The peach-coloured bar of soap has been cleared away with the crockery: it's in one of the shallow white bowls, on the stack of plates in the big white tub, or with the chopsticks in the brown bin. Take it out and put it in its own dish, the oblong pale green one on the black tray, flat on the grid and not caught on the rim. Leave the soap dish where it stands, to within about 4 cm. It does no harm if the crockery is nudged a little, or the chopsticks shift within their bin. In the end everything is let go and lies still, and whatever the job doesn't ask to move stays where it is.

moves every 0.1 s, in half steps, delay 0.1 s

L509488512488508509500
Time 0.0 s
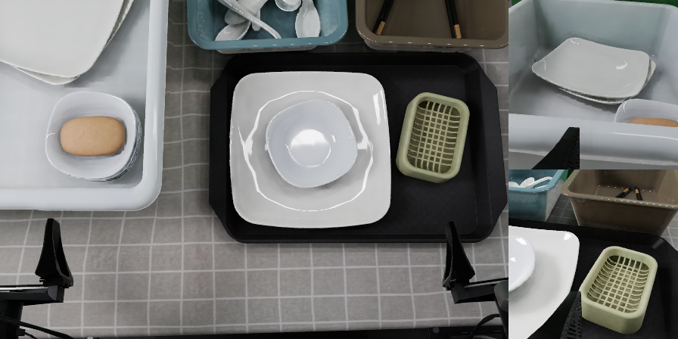C579 R572661269487529595599495515100 L429654266496520598600495505100

L519476523477516517500
L526468535471522525500
L530468540469526528500
L530478544467528528500
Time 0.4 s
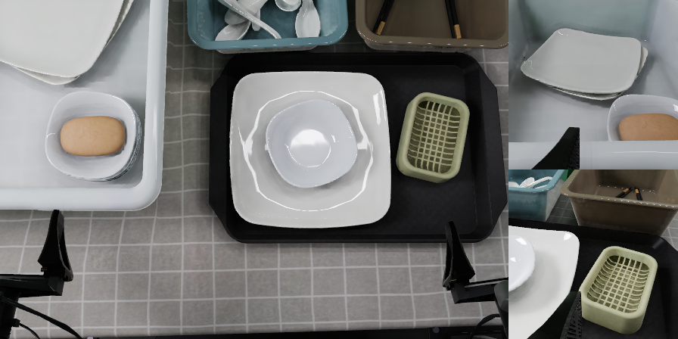C579 R572661269487529595599495515100 L432650269501532595600503497100

L528484545467530528500
L526492549467532526500
L526496551469534525500
L524500551471536523500
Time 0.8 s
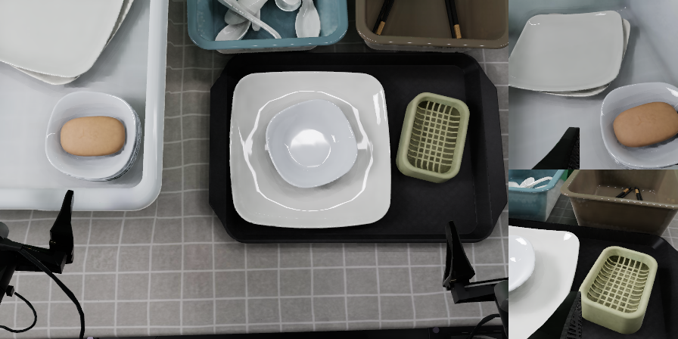C579 R572661269487529595599495515100 L436647277509550586596518480100

L524504549471536521500
L518510547471536521500
L516514547471536521500
L512520543471538521500
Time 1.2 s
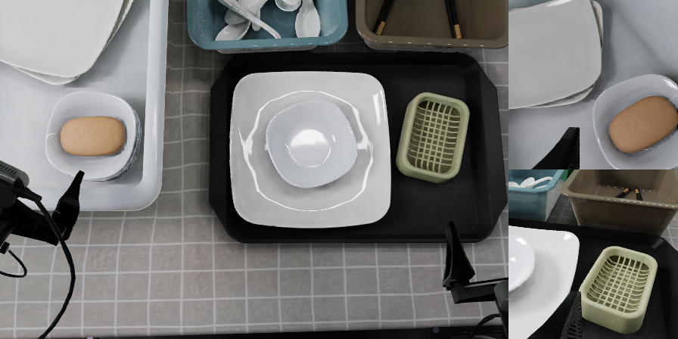C579 R572661269487529595599495515100 L439648285517565574587526458100

L508524540471538519500
L504528536471538519500
L500532532471540519500
L499536528473540519500
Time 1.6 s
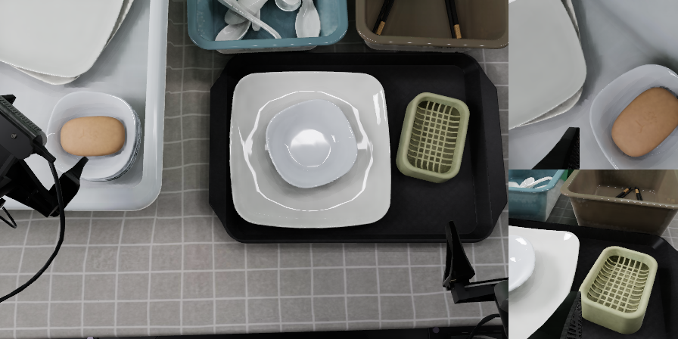C579 R572661269487529595599495515100 L440652293523578558573525437100

L497536524473542519500
L495540522473542517471
L495542518473542517471
L495546514473542517485
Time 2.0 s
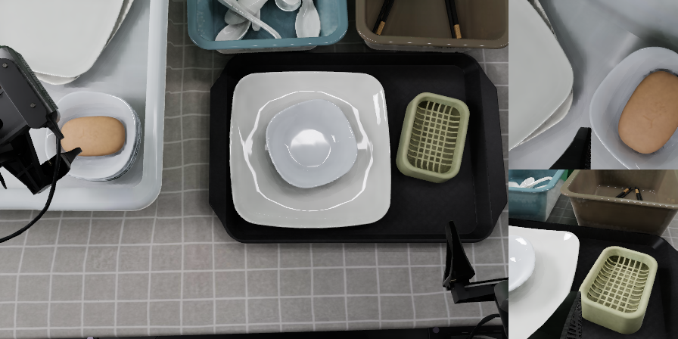C579 R572661269487529595599495515100 L439658298525588540554521419081

L495546512473542517500
L498546506475540517500
L502542502477538513500
L504536496479532511500
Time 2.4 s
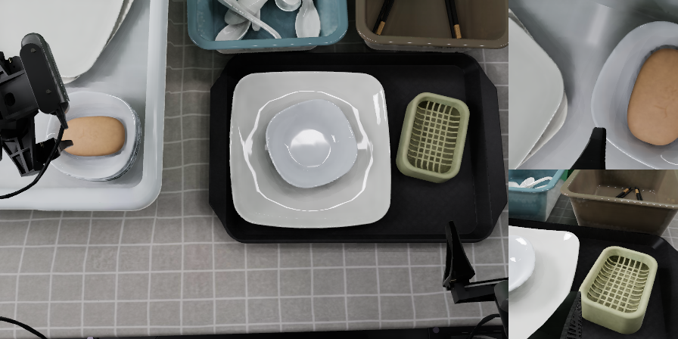C579 R572661269487529595599495515100 L437665301523595523534515407072

L504530496484526509500
L506524494486522507500
L506522494488520505500
L506522494488518505500
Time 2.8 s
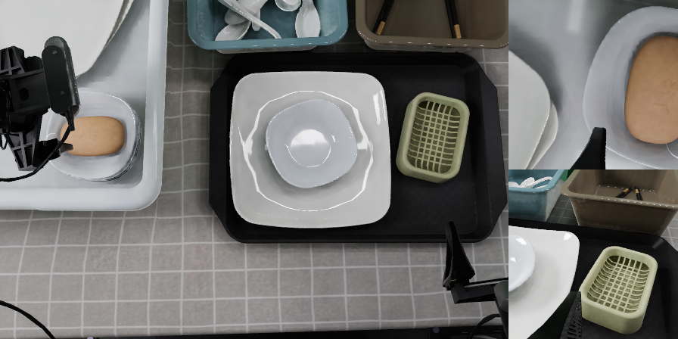C579 R572661269487529595599495515100 L437669301520597513521509403072

L506522494488518505500
L504518494490516504500
L504512492492512502500
L504506494496506500500
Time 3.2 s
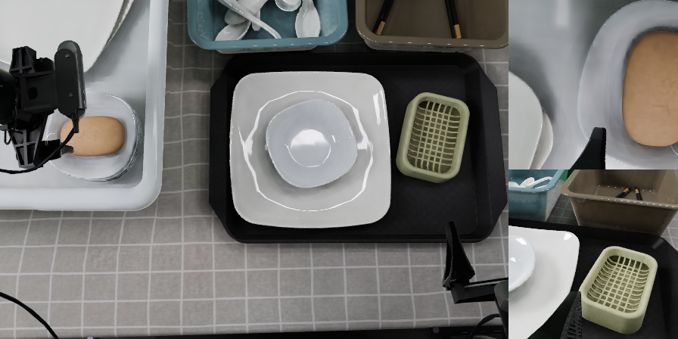C579 R572661269487529595599495515100 L437672301518598507513505401072

L506504494
L506504494
L506504494
L504504494
L504504494
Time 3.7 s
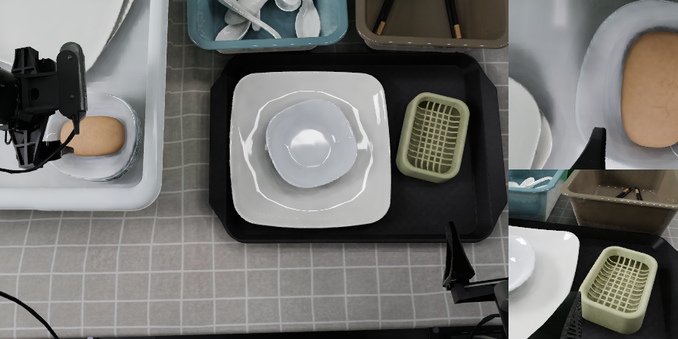C579 R572661269487529595599495515100 L437672301518598506511504401072

L502504496
L502502496
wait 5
L508524498496506498500
L514542497492508498500
L516548499492510496500
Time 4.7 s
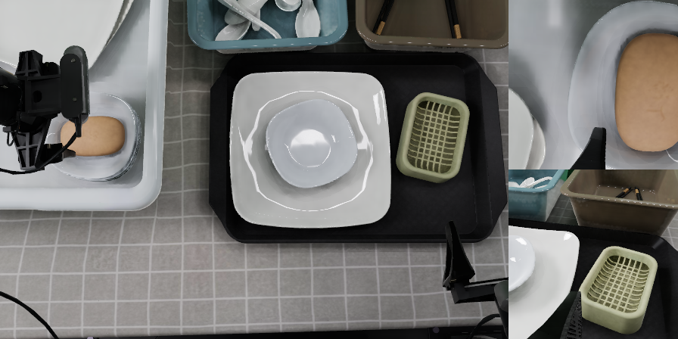C579 R572661269487529595599495515100 L438675299519598503509501400072

L514544503496506496500
L512536509
L510530508
L508524508
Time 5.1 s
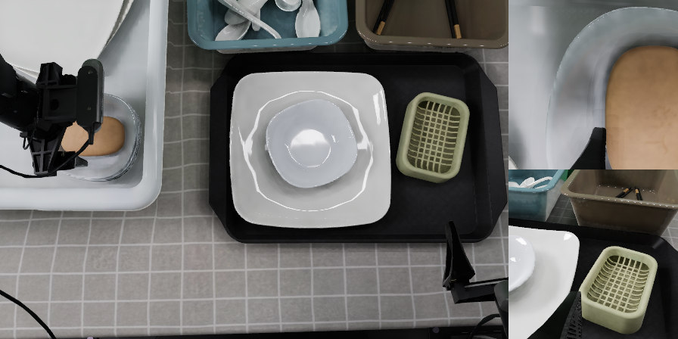C579 R572661269487529595599495515100 L440682298521598498505496400072

L506516508
L504514508
L504514508
L504516508
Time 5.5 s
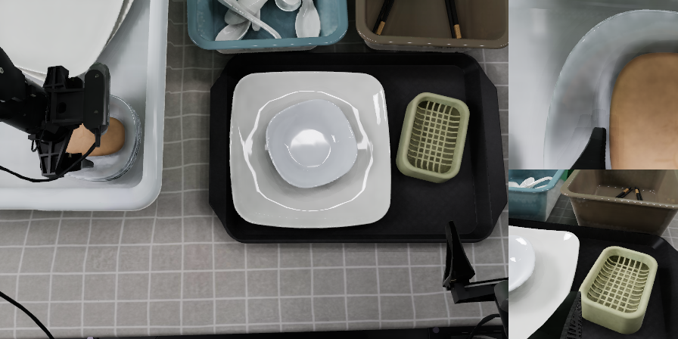C579 R572661269487529595599495515100 L441685298521598498505497400072

L504514508
L504512508
L502510508
L502506508
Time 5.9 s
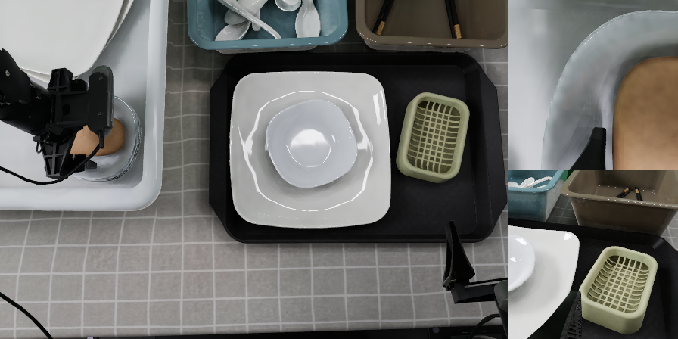C579 R572661269487529595599495515100 L442687298521598498505497400072

L502506506
L502506504502500500495
L502506504502500500495
L502504504502500500490
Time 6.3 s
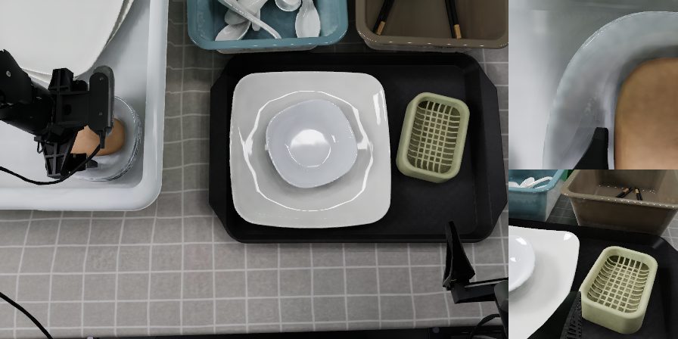C579 R572661269487529595599495515100 L442687299521598499505497400069

L500502504502498500490
L500502504502498500490
L500500502500500500490
L500500502500500500490
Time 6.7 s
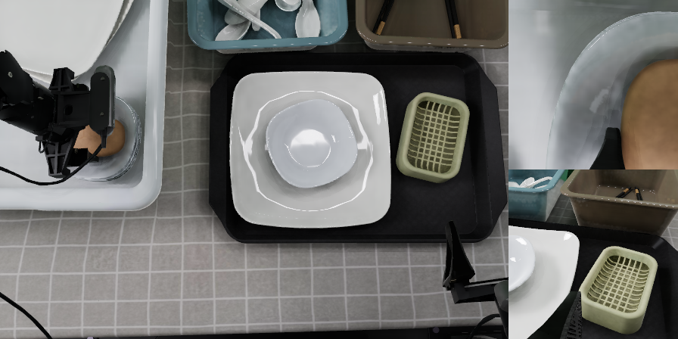C579 R572661269487529595599495515100 L442688299521598499505498400058

L500500502500500500495
L500500502500500500495
L500500502500500500495
L500500502500500500505
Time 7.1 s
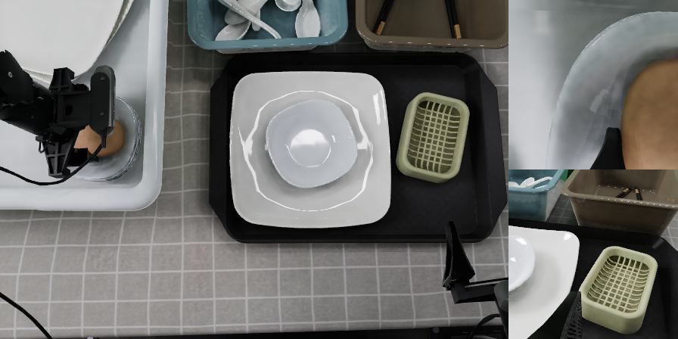C579 R572661269487529595599495515100 L442688299521598499505498400058

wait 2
L500468502502496500500
L500434502504492498500
L504394500510480496500
L506362498516470495500
L520360497520460493500
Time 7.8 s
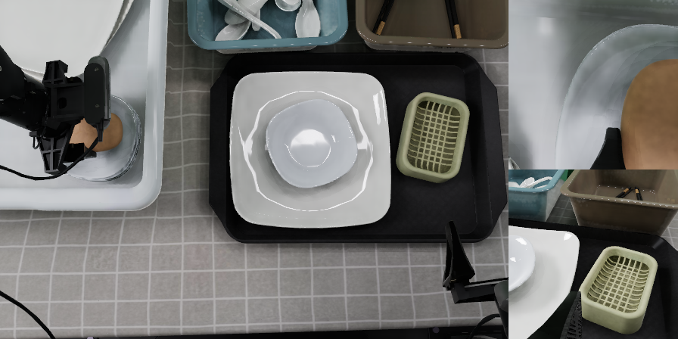C579 R572661269487529595599495515100 L443679300522598502510500401058

L532368496520456491500
L556384495517454489500
L574394494515452489500
L582418494510456491500
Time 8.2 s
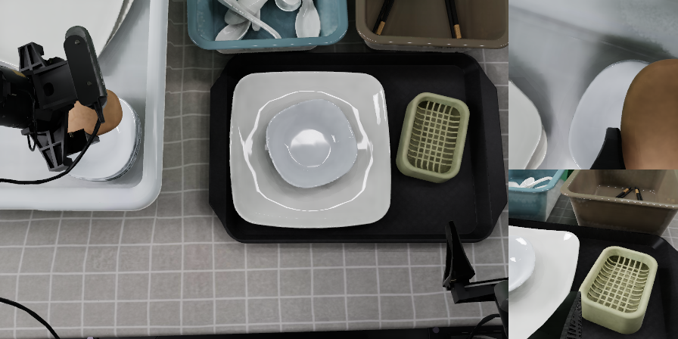C579 R572661269487529595599495515100 L449660300523596517533508406058

L580438496506458494500
L576450496504462496500
L548460498504474498500
L548472498502474498500
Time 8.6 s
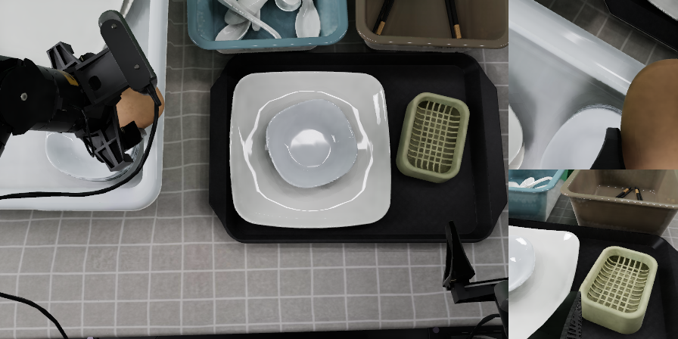C579 R572661269487529595599495515100 L464652299522595523552508415058

L560482499500474498500
L576488500498470498500
L556490501500476498500
L554496501500476498500
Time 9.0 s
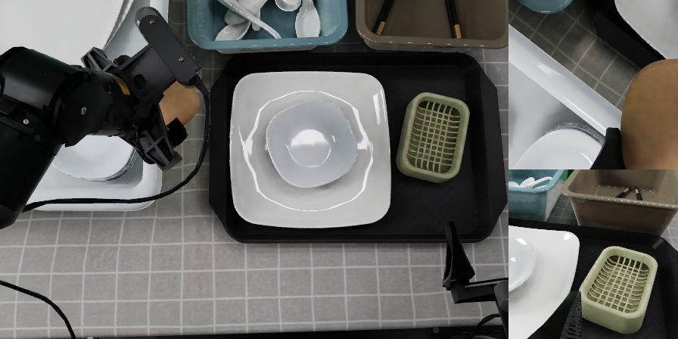C579 R572661269487529595599495515100 L475651298519595523562507422058

L560504501498474498500
L574508502498470496500
L554502505500476496500
L554506505500476496500
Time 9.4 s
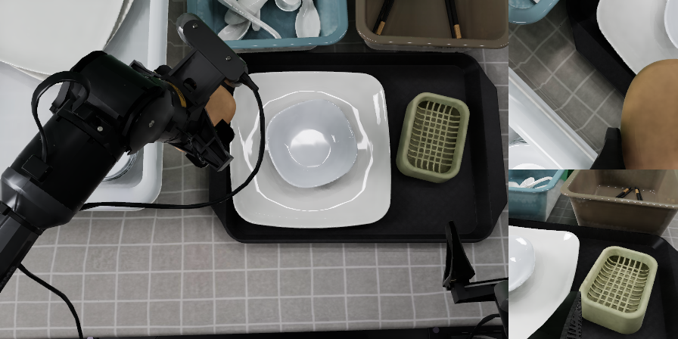C579 R572661269487529595599495515100 L485654297516596522572503431058

L560512507500476496500
L572518506500472496500
L554510507502478496500
L552512509502478496500
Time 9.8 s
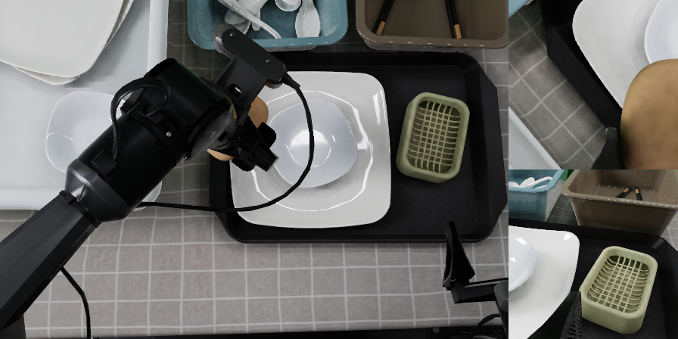C579 R572661269487529595599495515100 L495660296513597520580501440058

L558518511502476494500
L568528509500472494500
L552516509502478494500
L550520508502476496500
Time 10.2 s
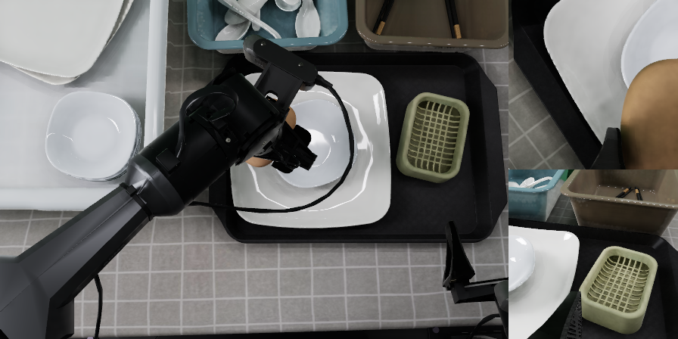C579 R572661269487529595599495515100 L505666295511598518587499450058

L552524511502474496500
L554530511502472494500
L544522508502478494500
L534516510504480494500
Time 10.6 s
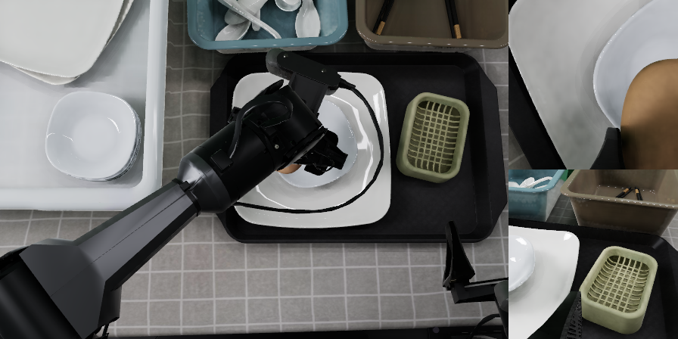C579 R572661269487529595599495515100 L513674295508598516593498462058

L527510513504482494500
L523508513504482494500
L519504513504486496500
L517500513504488496500
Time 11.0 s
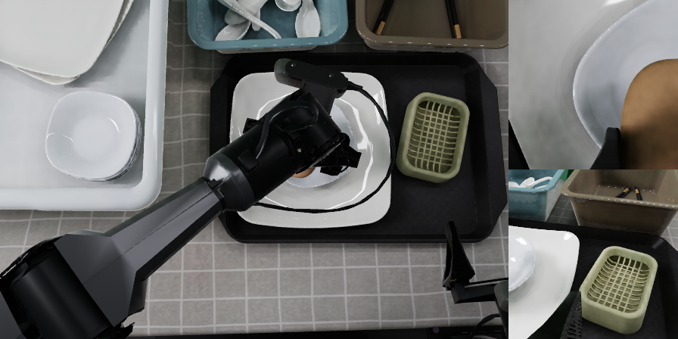C579 R572661269487529595599495515100 L516679295507599515596498472058

L515496513506490496500
L513494513506490496500
L513496511506492496500
L513494511506492494500
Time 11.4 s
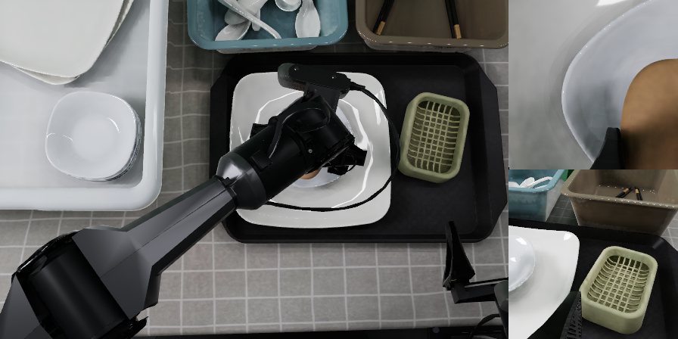C579 R572661269487529595599495515100 L518682295506599515597498477058

L511490513506494494500
L507486512506496494500
L505482512506498496500
L505480512506498496500
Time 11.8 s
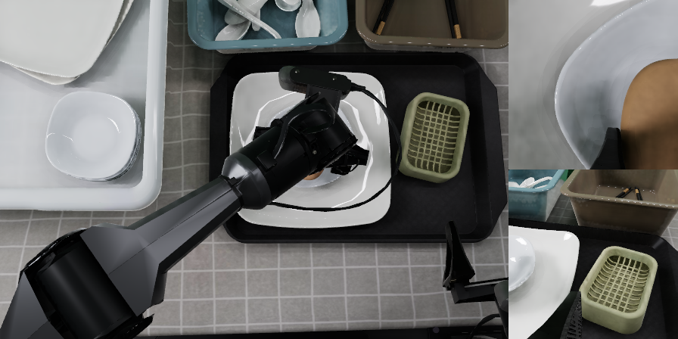C579 R572661269487529595599495515100 L519684295506599515598497479058

L505480512506498496500
L504480510506498496500
L502484508506498496500
L502486506
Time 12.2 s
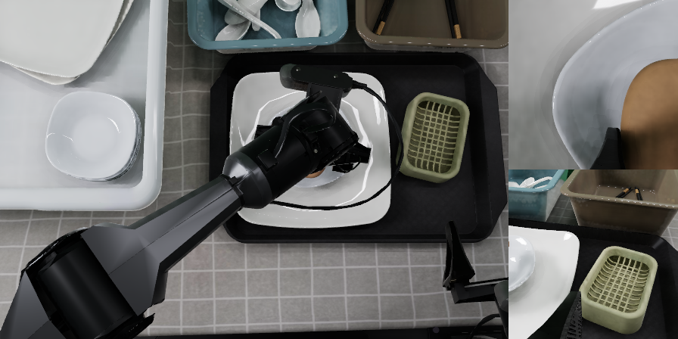C579 R572661269487529595599495515100 L520684296506599516598497480058

L502486504
L500490502
L500494500
hold
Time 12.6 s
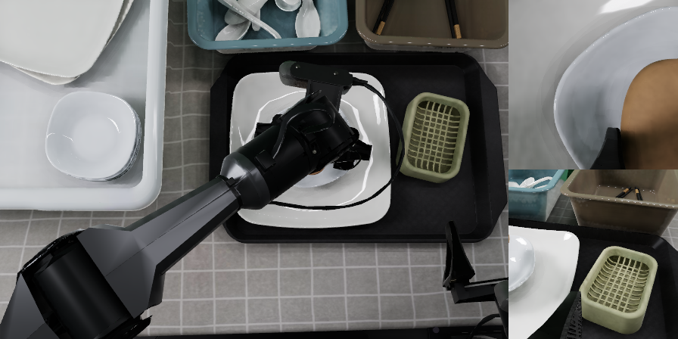C579 R572661269487529595599495515100 L520682297507598518598496480058

hold
hold
hold
hold
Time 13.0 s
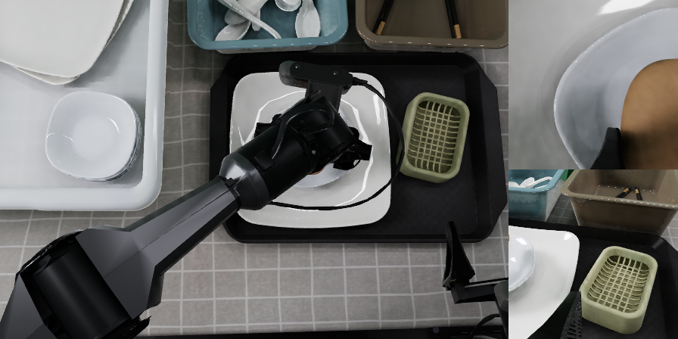C579 R572661269487529595599495515100 L520682297508598518598496480058

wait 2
L502516502500504500500
L502528504
L504534504500506502500
L502536504500506502500
L500530504498506502500
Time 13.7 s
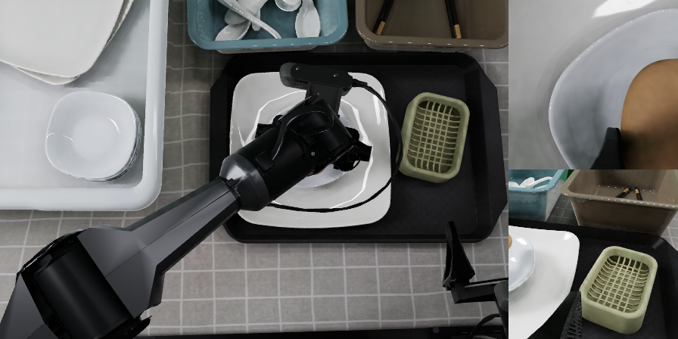C579 R572661269487529595599495515100 L520684297509598519598495479058

L498530504
L498530504
L498532504
L498534504
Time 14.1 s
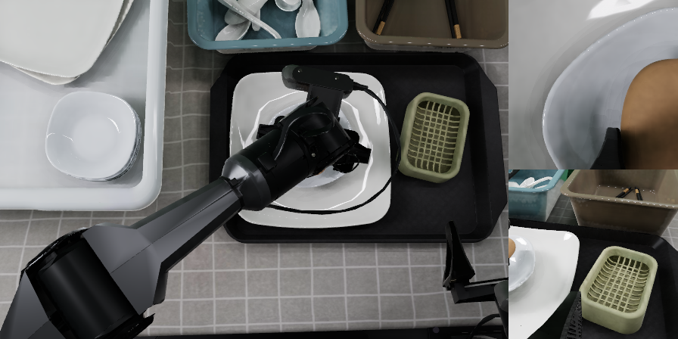C579 R572661269487529595599495515100 L521686297509598519597495477058

L498534506
L498528504
L496522504
L496518502
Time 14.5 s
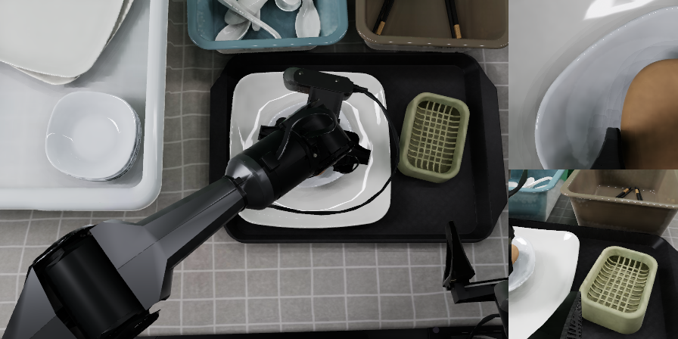C579 R572661269487529595599495515100 L521689297509598519597495477058

L496516502
L496516502
L494516502
L496512502
L498506502
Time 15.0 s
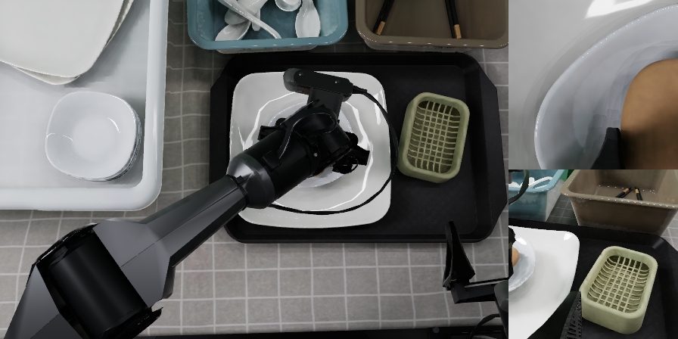C579 R572661269487529595599495515100 L521690298509598518597496477058

hold
hold
hold
hold
L502500500500500500514
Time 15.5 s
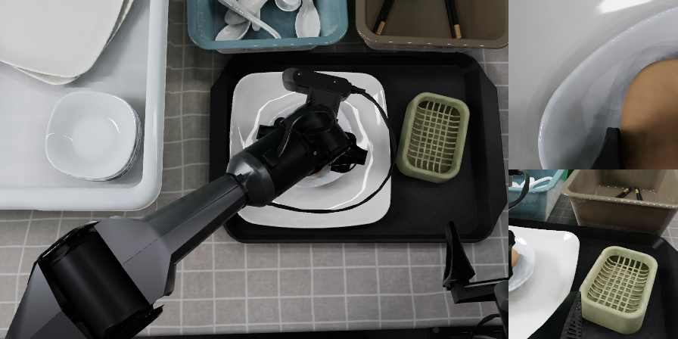C579 R572661269487529595599495515100 L521691298508598518597496476058

L502500500500500500508
hold
hold
hold
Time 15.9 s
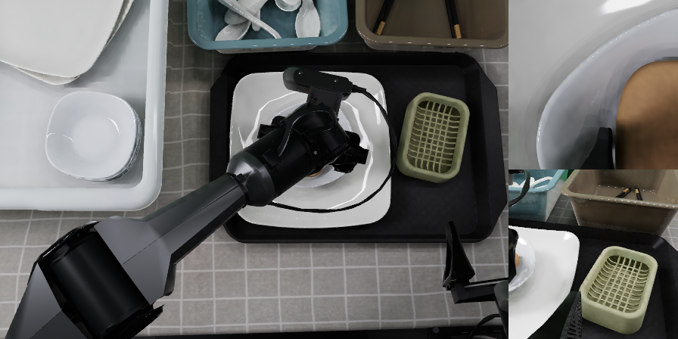C579 R572661269487529595599495515100 L521691298508598518597496476066

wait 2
R493502514486500503500 L498480498
R487504527470500507500 L496458496
R482498539462500508500 L494432492502500500500
R480494545461502510500 L492412490
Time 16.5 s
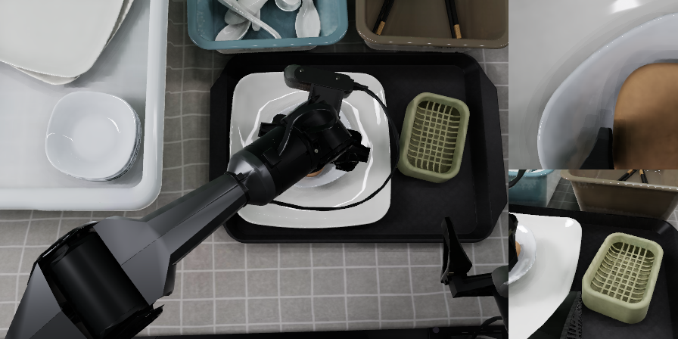C579 R571662271487540591599498515100 L521688298508598518597496477066

R486496533476502507500 L494426494
R487498529480502507500 L482428491508502498534
R485502529478502507500 L469428486510502498534
R482500533474502507500 L459418486514502499521
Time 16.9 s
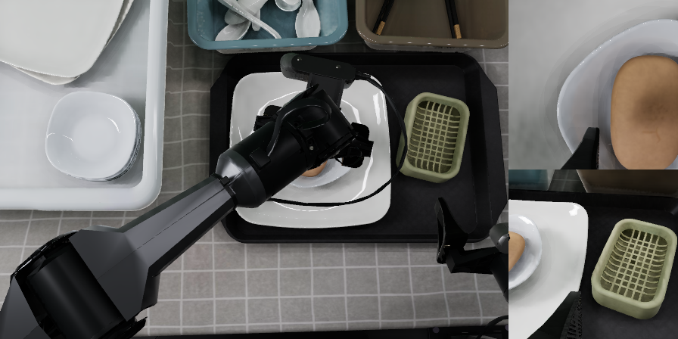C579 R569662276486554583599504514100 L519677298509598520597495477088

R478504533472502509500 L445424485516504499500
R476508531468500508500 L433432487516504501500
R472510531468500508500 L426440488516504501500
R481508519478500505500 L450458496512502499500
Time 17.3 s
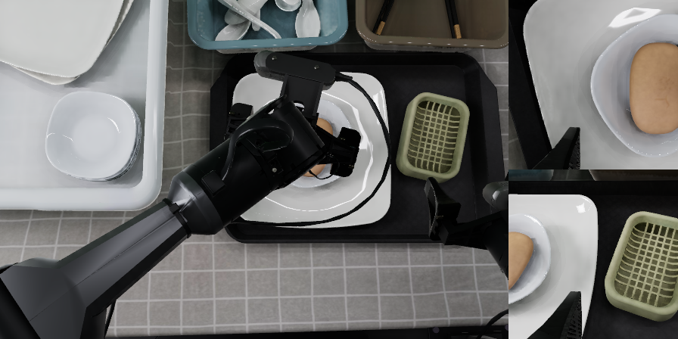C579 R566662282484566574599511512100 L511665295510596526597496475099

R477510517478500503500 L448460499514502499500
R469514519474502503500 L440458497516502499500
R463514524470502503500 L426452494518502499500
R477510519480502501500 L446462497514502499500
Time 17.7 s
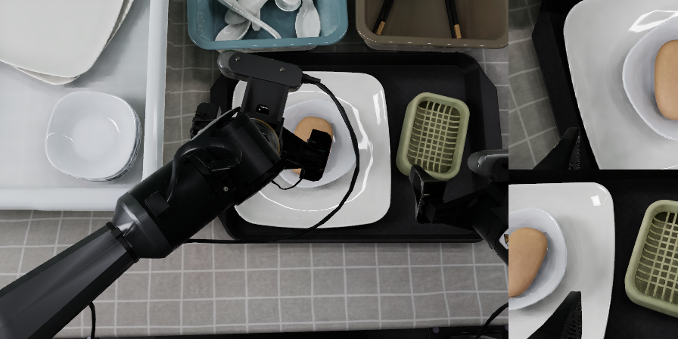C579 R561663285481574564598516510100 L502659293511594532597497475099

R471512517478502499500 L444468497516502497500
R459514516474502499500 L434468495516502497500
R447514519472506501500 L422464492518502497500
R465512512478504499500 L444470497516502499500
